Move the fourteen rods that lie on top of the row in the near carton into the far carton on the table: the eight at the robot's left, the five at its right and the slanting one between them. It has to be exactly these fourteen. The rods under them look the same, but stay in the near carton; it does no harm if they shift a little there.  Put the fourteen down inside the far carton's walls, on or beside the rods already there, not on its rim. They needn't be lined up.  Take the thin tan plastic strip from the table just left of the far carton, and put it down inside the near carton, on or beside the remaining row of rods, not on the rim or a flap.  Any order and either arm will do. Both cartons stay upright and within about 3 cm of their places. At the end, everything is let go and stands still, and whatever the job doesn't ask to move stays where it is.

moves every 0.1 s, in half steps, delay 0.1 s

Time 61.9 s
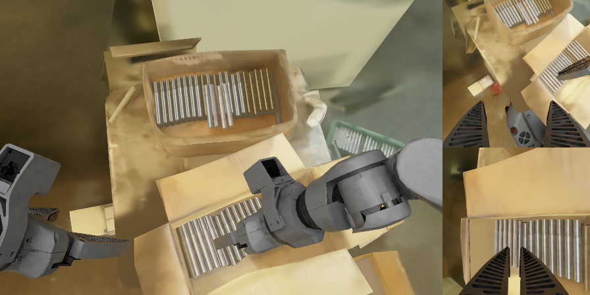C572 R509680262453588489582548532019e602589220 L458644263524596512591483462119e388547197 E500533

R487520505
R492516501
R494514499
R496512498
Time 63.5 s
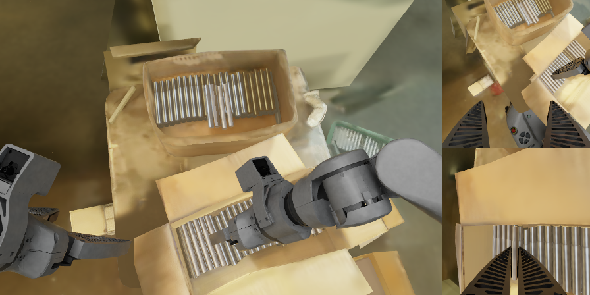C572 R507683263453588489582548532010e599590221 L458644263524596512591483462119e388547197 E500533

hold
R504484496
R510468497
R524430500504502498500
R536400500506502499500
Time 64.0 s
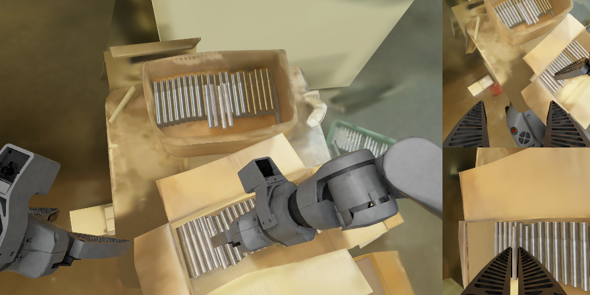C572 R509678260454588488582547531010e603587220 L458644263524596512591483462119e388547197 E500533

R540382522513510495500
R542378540519516492500
R529414593523516490500
R520452639523516490500
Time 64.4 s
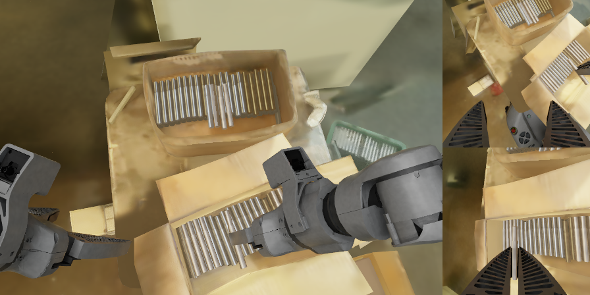C572 R517658267458591500587540528010e610579220 L458644263524596512591483462119e388547197 E500533

R508476660523516490500
R502486663521516490500
R498490661521516490500e436478554
R496492656521514490500e430476553
